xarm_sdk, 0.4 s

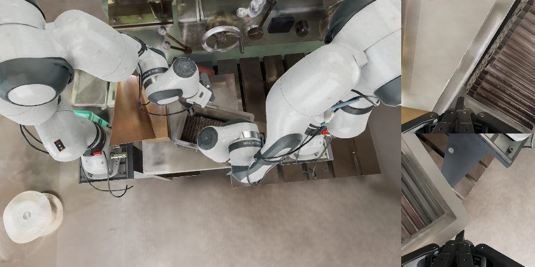R -140 -137 132, -12 -37 -92, -77 -55 32, 0. L 117 44 126, 0 2 -100, -98 -20 0, 0. Camera -236 16 1126, 23 -1 -97, -9 -100 -1
right.set_servo_cartesian([-139.8, -136.6, 131.8, 160.9, -12.5, -50.5])
right.set_gripper_position(0)
left.set_servo_cartesian([117.0, 44.2, 125.6, -179.9, 1.0, -78.5])
left.set_gripper_position(0)

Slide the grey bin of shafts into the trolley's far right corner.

right.set_servo_cartesian([-124.3, -156.5, 123.7, 162.5, -14.0, -50.2])
right.set_gripper_position(1)
left.set_servo_cartesian([145.2, 55.2, 125.4, -179.4, 0.2, -77.9])
